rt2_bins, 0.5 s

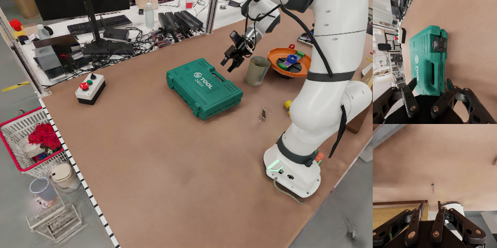R 261 -346 107, -65 -10 -75, 12 -99 2, 41. L 507 356 113, 6 69 -72, -6 -71 -70, 88. Camera -51 1145 757, 46 -46 -76, -63 -77 8

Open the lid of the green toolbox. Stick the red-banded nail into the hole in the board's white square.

0 108 120 105 128 139 130 135 128 128 128 128 128 128 0
